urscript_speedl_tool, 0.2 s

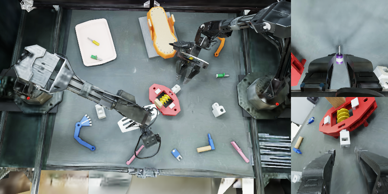R 157 888 330, -43 42 -80, -56 57 61, 34. L -32 906 182, -11 98 17, -88 -2 -47, 13. Camera 937, 1 96 28, 100 -1 0

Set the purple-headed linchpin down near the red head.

speedl(in_tool([-0.002, 0.000, -0.003, 0.00, 0.00, 0.00]), a=5) # right
rq_move(130) # right
speedl(in_tool([0.006, -0.004, 0.017, 0.00, 0.02, 0.01]), a=5) # left
rq_move(255) # left
